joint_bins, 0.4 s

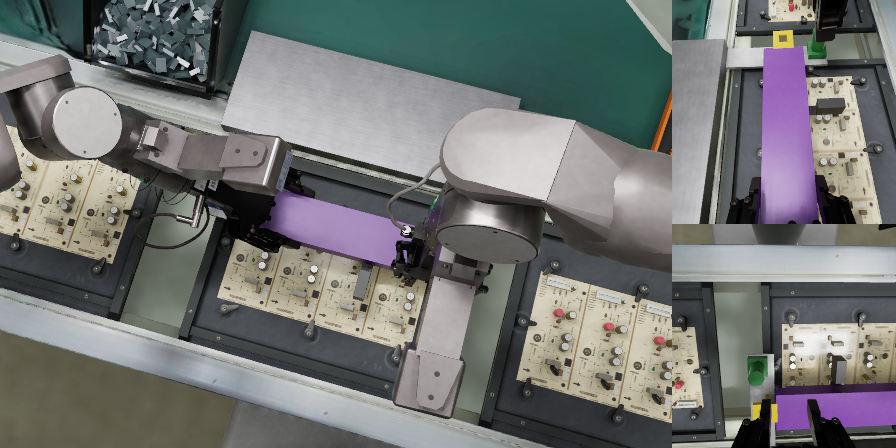R joints 115 12 -124 -108 20 -11 57, 267 -2 100, -11 3 -99, 1 100 3, 33. L joints -72 77 104 -112 -39 4 -43, 305 154 45, 0 -71 -70, -100 -1 0, 50. Camera 141 45 854, 20 8 -98, 27 -96 -2

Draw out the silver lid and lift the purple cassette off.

124 115 130 132 129 137 128 116 128 128 128 128 128 128 128 33
